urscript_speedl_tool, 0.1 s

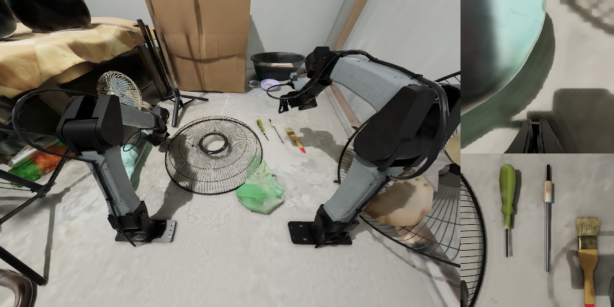R 271 339 525, -11 88 47, 98 1 21, 98. L -432 535 519, -55 77 31, 51 2 86, 6. Camera 548, -1 78 62, 100 1 0

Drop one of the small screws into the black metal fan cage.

speedl(in_tool([0.000, 0.001, 0.004, 0.00, 0.00, 0.00]), a=5) # right
rq_move(0) # right
speedl(in_tool([0.000, 0.000, 0.000, 0.00, 0.00, 0.00]), a=5) # left
rq_move(250) # left
